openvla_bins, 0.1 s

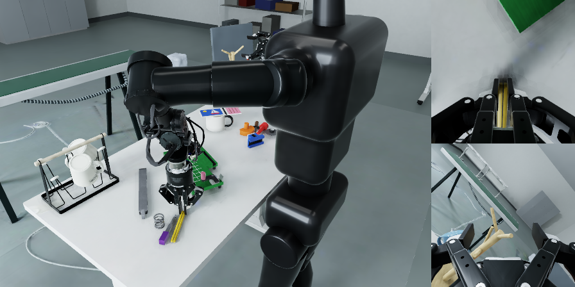R 128 -434 1472, -89 -22 40, 30 -94 17, 87. L -99 202 999, 2 86 51, 99 5 -13, 13. Camera 704, 0 -86 -52

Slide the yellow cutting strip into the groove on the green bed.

128 128 128 128 128 128 255 128 119 122 127 128 128 0
